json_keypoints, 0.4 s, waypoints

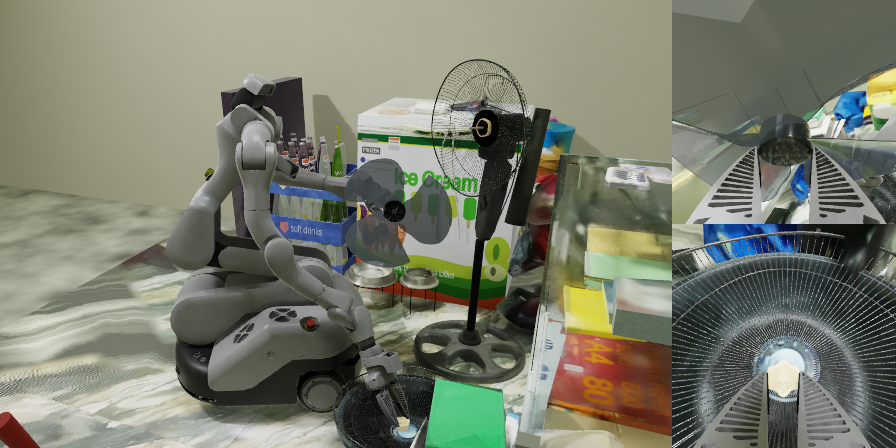R 422 -418 118, 38 -43 -82, -75 -66 0, 38. L 439 16 647, 25 -97 -4, -85 -20 -48, 68. Base. Head -18 31. Camera 151 -1920 1312, 4 94 -34, 100 -5 0
{"right": {"points": [376.3, -366.0, 215.4, 444.3, -398.4, 117.6, 400.5, -437.2, 117.4]}, "left": {"points": [409.3, 131.8, 651.1, 402.1, 6.9, 625.5, 476.8, 24.6, 667.5]}, "base": [0.0, 0.0, 0.000], "head": [-0.323, 0.543]}

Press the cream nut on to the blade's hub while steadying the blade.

{"right": {"points": [377.6, -364.0, 225.4, 443.6, -397.6, 127.2, 403.3, -433.5, 127.2]}, "left": {"points": [408.8, 131.8, 653.0, 407.3, 7.8, 630.6, 473.2, 24.3, 666.2]}, "base": [0.0, 0.0, -0.001], "head": [-0.322, 0.542]}
